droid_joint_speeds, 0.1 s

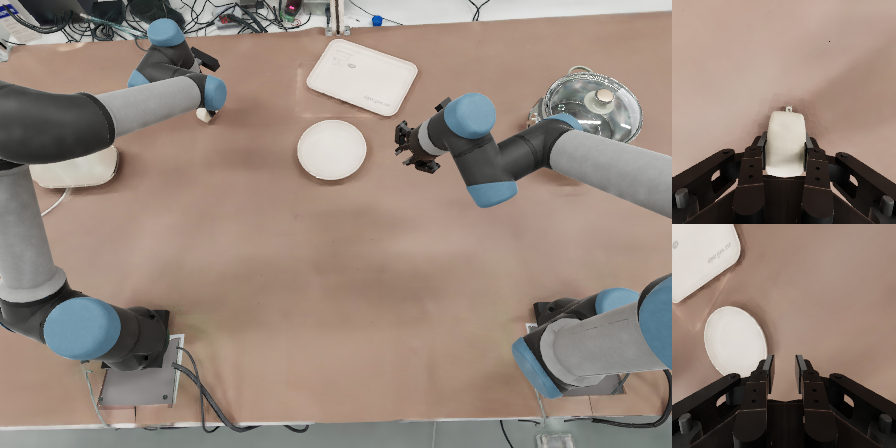R joints -153 -88 124 -149 -84 77, 391 -144 196, 30 26 -92, -69 -61 -40, 22. L joints -200 -52 91 -130 -90 14, 672 417 35, 1 0 -100, -56 -83 0, 31. Camera -106 -11 1022, 37 4 -93, -1 -100 -4

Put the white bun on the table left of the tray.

[0.00, 0.00, 0.00, 0.00, 0.00, 0.00, 0.74, 0.00, 0.02, 0.00, -0.02, 0.00, 0.00, 0.64]
